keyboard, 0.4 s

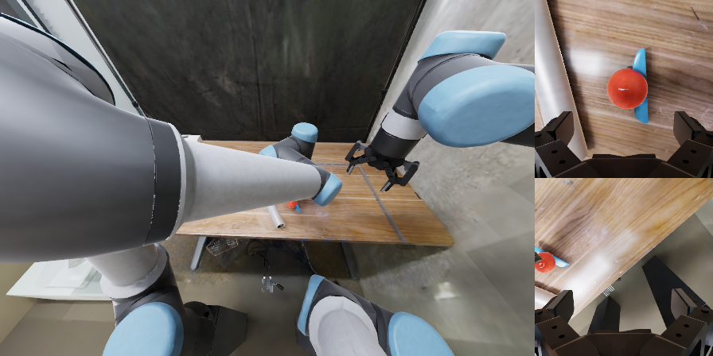R 281 315 291, 0 100 1, 72 1 -69, 85. L 111 516 408, 0 100 0, 98 0 18, 85. Camera 636, 0 72 69, 100 0 0

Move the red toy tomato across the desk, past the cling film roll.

L> a1 r1
